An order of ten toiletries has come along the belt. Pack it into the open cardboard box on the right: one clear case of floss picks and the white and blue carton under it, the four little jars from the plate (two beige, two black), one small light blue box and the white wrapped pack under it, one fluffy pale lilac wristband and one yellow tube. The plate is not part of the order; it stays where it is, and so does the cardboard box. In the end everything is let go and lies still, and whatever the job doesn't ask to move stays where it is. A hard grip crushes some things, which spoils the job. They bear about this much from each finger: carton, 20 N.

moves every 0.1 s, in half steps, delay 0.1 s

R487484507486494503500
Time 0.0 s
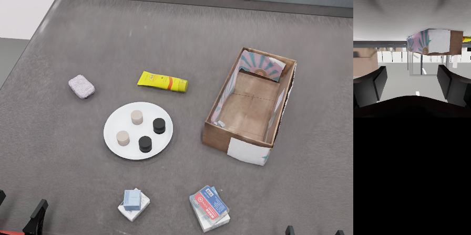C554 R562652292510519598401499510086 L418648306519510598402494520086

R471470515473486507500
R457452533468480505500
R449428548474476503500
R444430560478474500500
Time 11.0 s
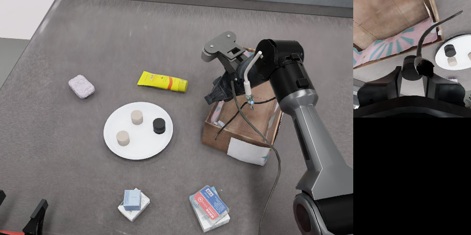C554 R522639369472585545421506438035 L418648306519510598402494520086

R559530526504484502500
R553548527500486502500
R549564529496486500500
R539580526492488503500
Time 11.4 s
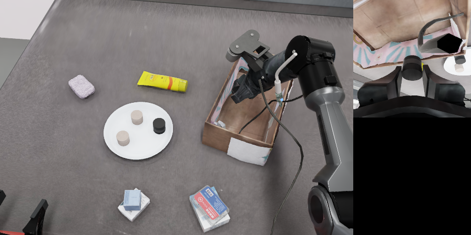C554 R535640373470584546427511432035 L418648306519510598402494520086

R529586523490490503500
R516588516486492503500
R505588512485494506500
R495564509489496507500
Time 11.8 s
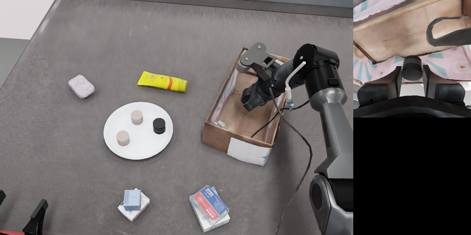C554 R542653375470587540431509428035 L418648306519510598402494520086

R490556505489498507500
R488552503491498507500
R486552503489498507500
R486544501491500507500
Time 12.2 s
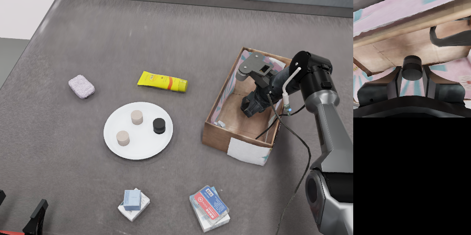C554 R543661376470589535432506427035 L418648306519510598402494520086

R486540499493500509500
R486536497493500509500
R486536497493500507500
R485536496493500509500
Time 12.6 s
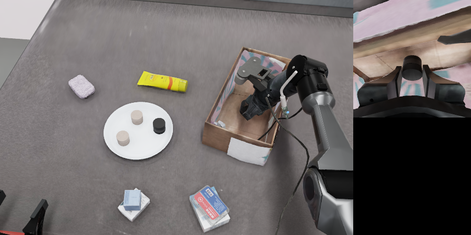C554 R544665377470589533433505426035 L418648306519510598402494520086

R485538496493500509500
R485536496493500509500
R485536494493502509500
R485530494493502509500
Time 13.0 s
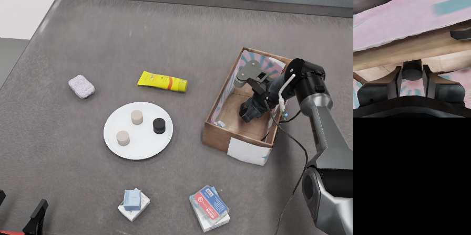C554 R544669377470590533433505426035 L418648306519510598402494520086

R483524494493500509514
R483518494493500509511
R483516494493500509500
R483516494495500509500
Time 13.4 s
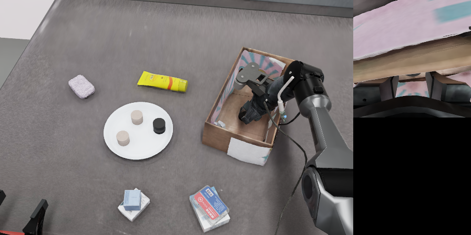C554 R544670377470590532433504426046 L418648306519510598402494520086

R483514494495500509500
R487514493495500507500
R491512493494500505500
R495510494
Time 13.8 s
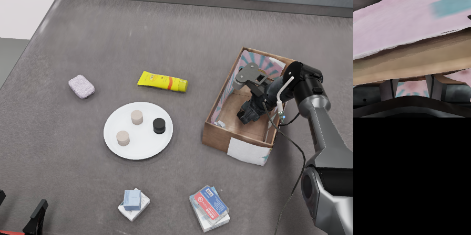C554 R542671377468589532433502426046 L418648306519510598402494520086

R497506494
R497504494
R498500496
R498500496
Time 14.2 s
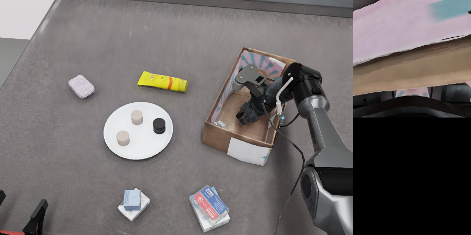C554 R542672377467589531432501426046 L418648306519510598402494520086

hold
hold
hold
R496474498502500500500
R494448497506498501500
